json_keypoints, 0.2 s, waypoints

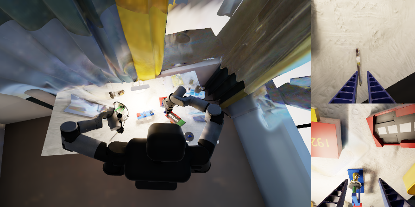R 368 -47 107, -8 24 -97, -95 -32 0, 56. L 185 321 79, -7 4 -100, -63 -77 1, 19. Camera 42 21 1297, 30 0 -95, 3 -100 1
{"right": {"points": [377.7, -76.3, 222.6, 403.6, -34.8, 106.7, 331.9, -59.4, 106.6]}, "left": {"points": [193.0, 316.2, 199.1, 172.5, 306.3, 79.7, 197.1, 336.3, 79.3]}}

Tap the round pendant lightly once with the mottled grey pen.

{"right": {"points": [376.1, -76.0, 222.0, 401.8, -34.3, 106.1, 329.8, -59.4, 106.1]}, "left": {"points": [187.6, 326.1, 196.1, 160.6, 318.7, 77.3, 188.7, 353.0, 77.0]}}
